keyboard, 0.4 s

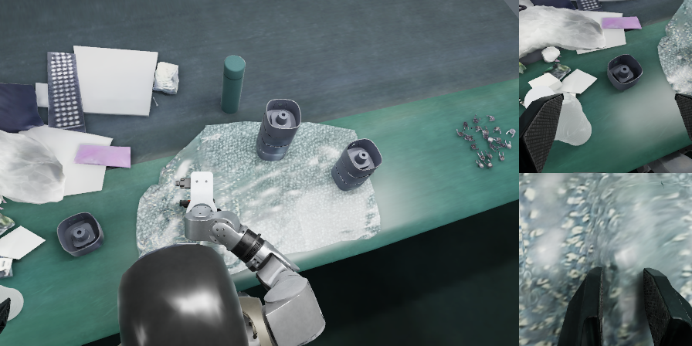R -20 847 328, -1 78 62, 100 -3 5, 25. L -323 594 58, 2 58 81, 100 0 -3, 82. Camera 865, 13 89 43, 99 -14 0

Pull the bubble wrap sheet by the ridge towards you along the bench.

R> a9 w2 x25
